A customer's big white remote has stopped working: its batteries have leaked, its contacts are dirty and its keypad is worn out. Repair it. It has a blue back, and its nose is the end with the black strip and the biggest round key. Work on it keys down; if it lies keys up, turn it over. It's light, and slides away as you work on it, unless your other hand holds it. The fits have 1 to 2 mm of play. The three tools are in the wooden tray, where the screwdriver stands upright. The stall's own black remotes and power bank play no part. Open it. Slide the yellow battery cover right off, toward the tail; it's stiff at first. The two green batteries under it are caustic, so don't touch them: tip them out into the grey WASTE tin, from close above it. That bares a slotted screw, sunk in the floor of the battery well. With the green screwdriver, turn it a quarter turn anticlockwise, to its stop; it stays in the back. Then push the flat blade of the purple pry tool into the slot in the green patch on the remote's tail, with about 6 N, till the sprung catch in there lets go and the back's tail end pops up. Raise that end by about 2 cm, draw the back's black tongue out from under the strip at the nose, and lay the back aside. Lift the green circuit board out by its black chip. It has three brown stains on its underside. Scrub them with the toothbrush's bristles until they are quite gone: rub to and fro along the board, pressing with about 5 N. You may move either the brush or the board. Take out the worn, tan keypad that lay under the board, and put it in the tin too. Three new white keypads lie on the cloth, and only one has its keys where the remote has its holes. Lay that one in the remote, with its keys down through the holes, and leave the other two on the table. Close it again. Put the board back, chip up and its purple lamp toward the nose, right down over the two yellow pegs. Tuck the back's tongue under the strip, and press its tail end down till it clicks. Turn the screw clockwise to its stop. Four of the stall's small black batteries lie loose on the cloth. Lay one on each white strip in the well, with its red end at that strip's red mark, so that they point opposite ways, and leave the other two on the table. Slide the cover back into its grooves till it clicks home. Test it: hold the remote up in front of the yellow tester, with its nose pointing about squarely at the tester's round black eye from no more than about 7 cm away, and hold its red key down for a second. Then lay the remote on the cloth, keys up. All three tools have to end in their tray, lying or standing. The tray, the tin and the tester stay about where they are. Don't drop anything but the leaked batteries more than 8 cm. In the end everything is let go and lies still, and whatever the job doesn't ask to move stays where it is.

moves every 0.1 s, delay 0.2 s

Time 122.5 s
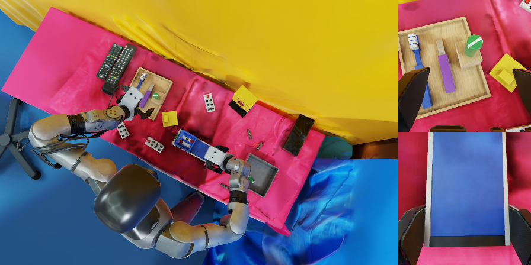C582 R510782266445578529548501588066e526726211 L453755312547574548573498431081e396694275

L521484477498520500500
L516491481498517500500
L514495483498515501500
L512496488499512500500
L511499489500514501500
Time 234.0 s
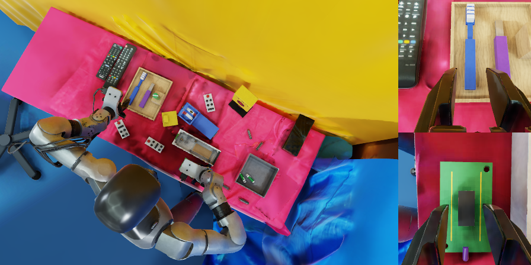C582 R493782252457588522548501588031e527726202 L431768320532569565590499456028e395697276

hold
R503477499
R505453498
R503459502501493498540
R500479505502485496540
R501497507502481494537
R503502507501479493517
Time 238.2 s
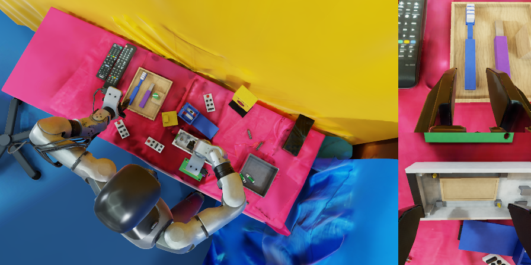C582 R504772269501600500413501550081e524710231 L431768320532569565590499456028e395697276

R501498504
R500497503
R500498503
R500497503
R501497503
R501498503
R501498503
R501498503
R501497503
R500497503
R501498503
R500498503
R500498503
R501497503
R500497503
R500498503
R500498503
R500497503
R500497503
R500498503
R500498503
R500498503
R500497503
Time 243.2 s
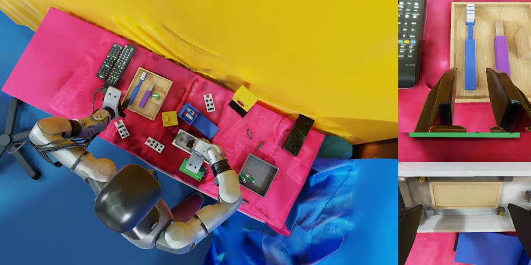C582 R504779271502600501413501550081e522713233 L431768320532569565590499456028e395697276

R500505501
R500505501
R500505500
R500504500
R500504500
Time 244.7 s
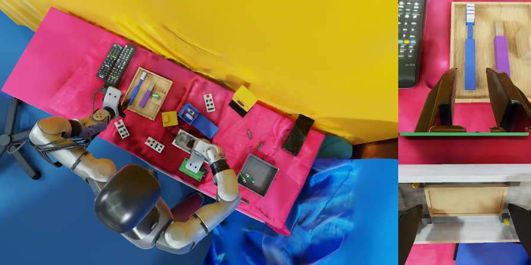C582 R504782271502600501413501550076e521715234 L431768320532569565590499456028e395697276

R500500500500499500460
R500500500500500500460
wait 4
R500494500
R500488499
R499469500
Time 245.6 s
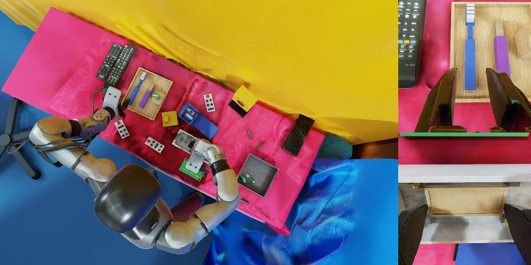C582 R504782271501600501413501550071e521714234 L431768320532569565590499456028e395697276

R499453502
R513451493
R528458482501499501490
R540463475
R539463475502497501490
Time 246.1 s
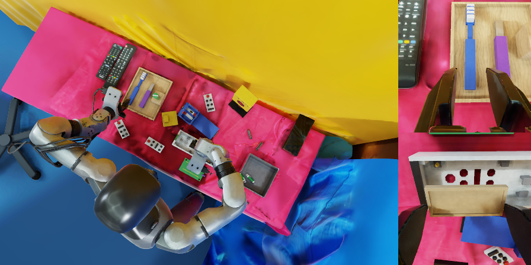C582 R508768269502600501414501551071e525707230 L431768320532569565590499456028e395697276

R527473482502497501490
R516482489502498501490
R509488495
R512488495
R513488495
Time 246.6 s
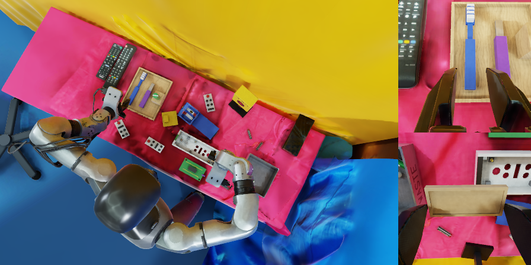C582 R522758260503600502413501549071e531699219 L431768320532569565590499456028e395697276

R514488495
R514488495
R511490497
R512496497
R513500496
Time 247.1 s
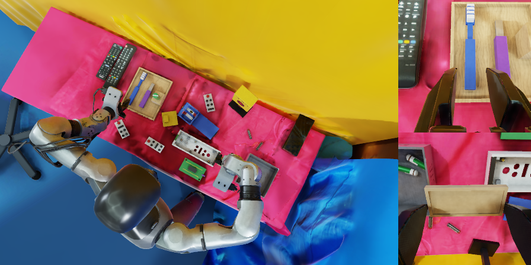C582 R527754257502600502413501549071e531697215 L431768320532569565590499456028e395697276

R515503494502500499490
R516504493
R516504494
R517504494
R517504494
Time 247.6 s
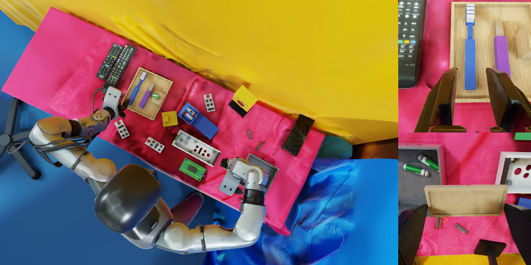C582 R532756254502600503412500548071e532698213 L431768320532569565590499456028e395697276

R513502495
R512503495
R513505494
R515507493
R516507493502500498490
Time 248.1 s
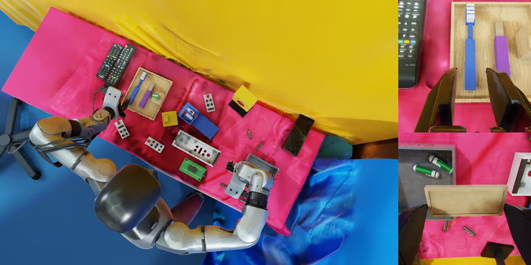C582 R536758252501600503412500548071e532700212 L431768320532569565590499456028e395697276

R516506494
R517506494
R515506494
R514506494e500496499
R512505495e500495500
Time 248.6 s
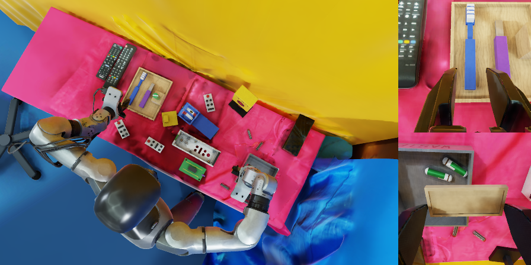C582 R542762249502600504412500547071e532702210 L431768320532569565590499456028e395697276

R513506493
R512507493
R512505494
R511505494
R510504495
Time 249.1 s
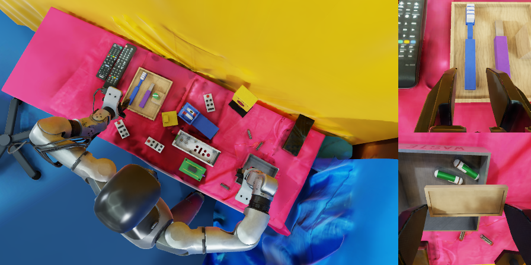C582 R545765247501600505412499547071e532701210 L431768320532569565590499456028e395697276

R509504495
R508504495
R507504496
R507503496
R507503496
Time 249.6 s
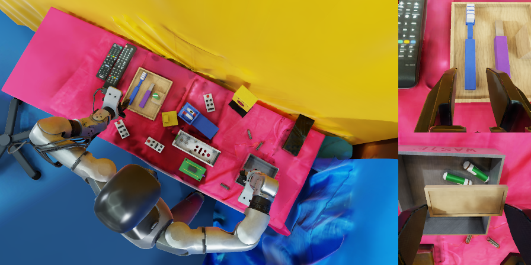C582 R548767245502600505412499547071e532702210 L431768320532569565590499456028e395697276

R506503496
R507503496
R506503496
R507503496
R506503496
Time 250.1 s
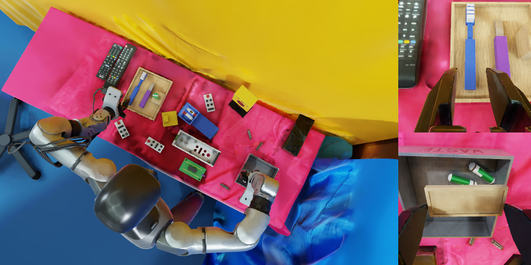C582 R549768244502600505412499547071e532702210 L431768320532569565590499456028e395697276

R507503496
R505502497
R506502497
R506502496
R506502496
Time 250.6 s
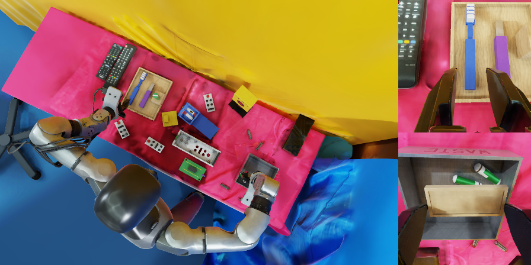C582 R551769244502600505412499547071e532703210 L431768320532569565590499456028e395697276

R505502497
R504501497
R503501497
R503500497
R503500498
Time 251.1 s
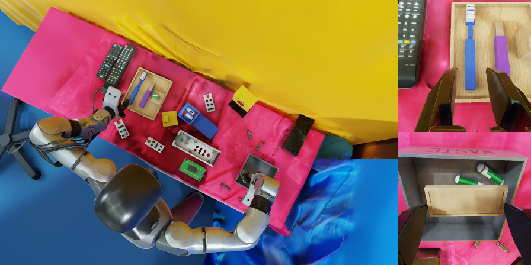C582 R552770243502600505412499547071e532703210 L431768320532569565590499456028e395697276

R503500498
R503500498
R503500498
R503500498
R503500498
R502500498
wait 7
R501502500
R501504500
R500506500
R500507501
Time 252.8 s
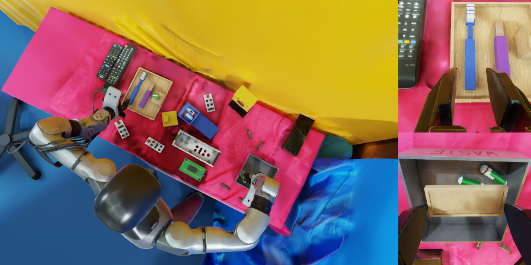C582 R552770243502600505412500548071e532703210 L431768320532569565590499456028e395697276

R499506502
R499506501
R499505500
R500505501
R500505501
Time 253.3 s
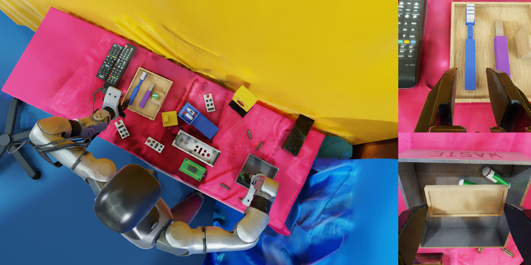C582 R552772243503600505412500548071e532704210 L431768320532569565590499456028e395697276

R499505501
R499505500
R499505501
R500505501
R500506501
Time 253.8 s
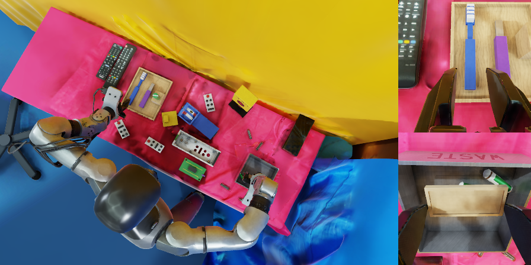C582 R552774243503600505412500548071e532705210 L431768320532569565590499456028e395697276

R499506501
R499504500
R499502500
hold
hold
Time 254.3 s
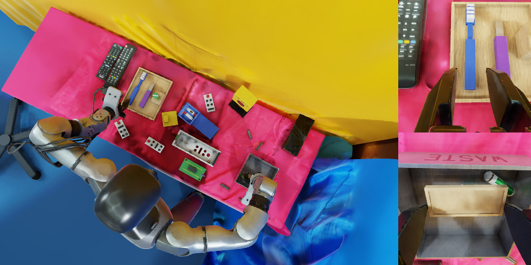C582 R552776243503600505412500548071e532706211 L431768320532569565590499456028e395697276

hold
R499501500500500500514
R500501501501500500509
R500501501501500500508
hold
hold
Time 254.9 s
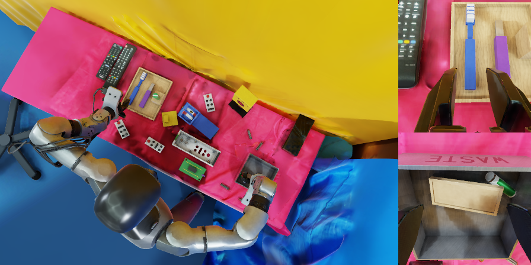C582 R552776243503600505412500548079e532706210 L431768320532569565590499456028e395697276

hold
R500479500
R500459500
R498465500
R495485501
R496498501
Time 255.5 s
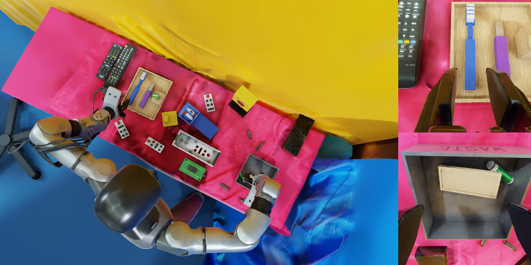C582 R554767243504600506413501549079e532703209 L431768320532569565590499456028e395697276

R499498502
R500498502
R500498502
R500498502
R500498502
R500498502
R500498502
R500498502
R500499502
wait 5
L500500500500500500518
L500500500500500500518
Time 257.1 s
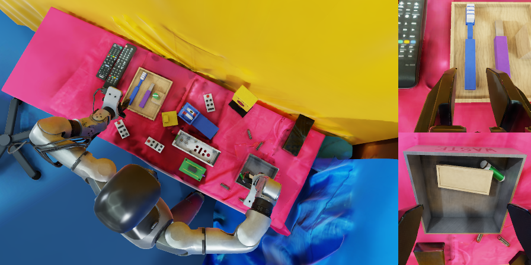C582 R552766243503600506412500548079e532701209 L431768320532569565590499456028e395697276

L500501500500500500511
hold
hold
hold
hold
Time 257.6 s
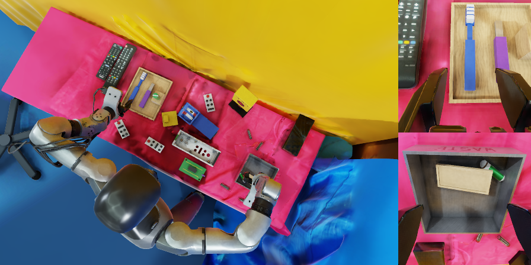C582 R552766243503600506412500548079e532701209 L432768320532569565590499456046e396697276

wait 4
L505500497499503500500e500500500
L519501491498511499500e501501502
L537501479497523498500e502502504
L555501465495536497500e504503506
L562501451494546498500e505504507
L560501439495554500500e507504509
L550501432496558503500e507504509
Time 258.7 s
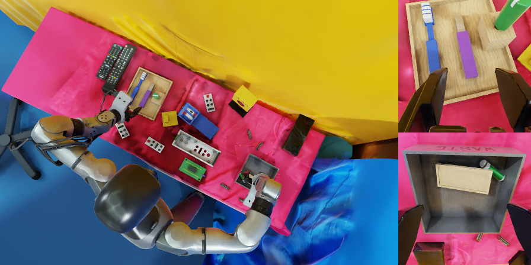C582 R552766243503600506412500548079e532701209 L444769312550571549574494433046e397698278

L535502430498559506500e508504509
L518504436501557509500e508504509
L504506446504553512500e508504509
L494507461507547513500e508504508
L490507475509540513500e508503507
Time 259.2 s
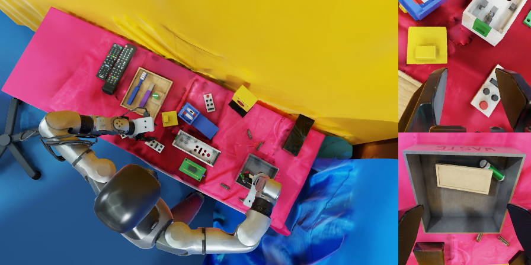C582 R552766243503600506412500548079e532701209 L461770284564577493500491400046e400700282

L489505488510532512500e507503506
L491503496509524510500e506502505
L494501500507515506500e503501503
L497500501504507503500e501500501
L500498501502503500500
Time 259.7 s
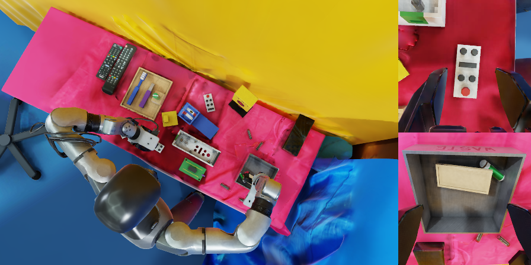C582 R552766243503600506412500548079e532701209 L456773275539588474450497413046e403701285

L501498500
L501498499
L502498500
L502498499
L501498500
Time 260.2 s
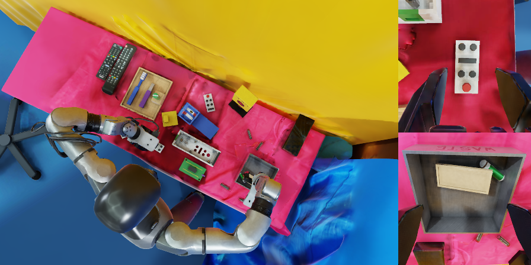C582 R552766243503600506412500548079e532701209 L456773275538589475449498414046e403701285

L502498500
L501499500
L501499500
L502498500
L502498500
L502498500
L502498501
L502498500
L502498501
L502498501
L502498500
L502498500
L502498500
L502498500
L502498500
L501499501
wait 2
L501503501
L502507502
L501511502
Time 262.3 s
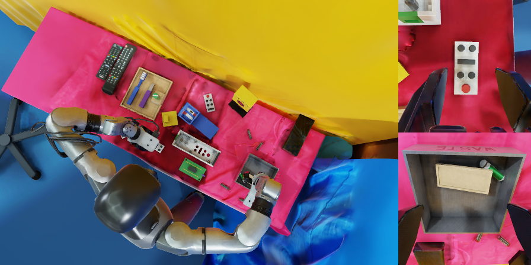C582 R552766243503600506412500548079e532701209 L456773274538589474448498415046e403701285

L499511502
L499510502
L500509501
L500509501501499500500
L499508501
